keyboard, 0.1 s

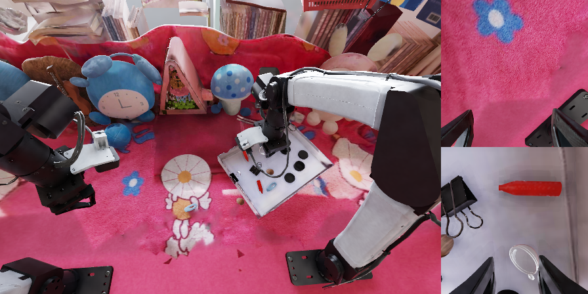R 161 517 294, 3 100 -6, -34 7 94, 40. L -282 413 128, 0 100 -2, 63 -1 -78, 69. Camera 547, 3 86 50, 100 -4 0

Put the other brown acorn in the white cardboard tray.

R> a3 r15 s14 q1 l1
